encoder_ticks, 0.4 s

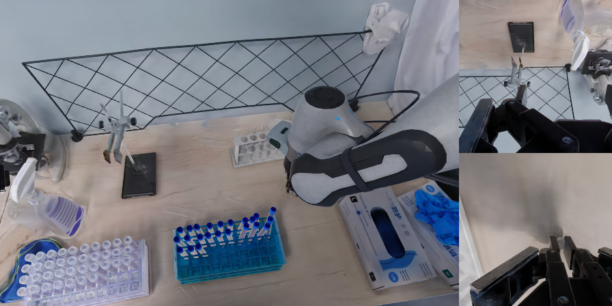R joints -17 20 31 -138 -21 153 -56, 466 -168 21, -2 0 -100, -100 6 2, 13. L joints 4 -63 6 -158 2 126 7, 351 357 402, 50 0 -86, 0 100 0, 88. Camera 135 48 735, 54 -7 -84, -13 -99 0
1855,2270,2396,475,1813,3786,1415,13,2090,1326,2115,246,2065,3479,2128,88

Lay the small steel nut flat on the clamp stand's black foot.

1866,2234,2454,482,1892,3802,1479,0,2090,1326,2115,246,2065,3479,2128,88
